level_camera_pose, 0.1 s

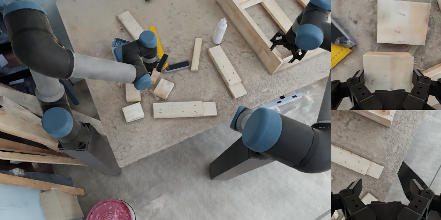R 520 817 611, -1 100 0, 72 0 -69, 85. L -58 1066 662, 1 100 0, -39 1 -92, 74. Camera 1135, 1 92 39, 100 -2 0
R630704403499600500572500431085 L486766416501600500461501408074

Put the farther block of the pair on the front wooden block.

L503767400500600500430500429035
